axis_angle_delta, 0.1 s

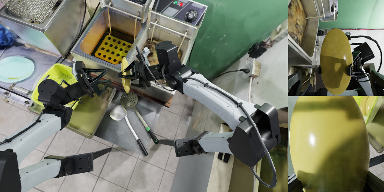R 301 0 406, 6 94 -33, -10 -33 -94, 65. L 314 76 407, 36 -93 -1, 1 0 100, 93. Camera 69 -8 926, 28 -10 -96, -14 -99 6

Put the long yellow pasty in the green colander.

right position: 0.0 0.0 -0.2; rotation: -0.34 0.91 0.24 0.3; gripper: 5.5
left position: 0.0 -0.1 -0.1; rotation: -0.60 0.77 -0.23 0.5; gripper: 9.4
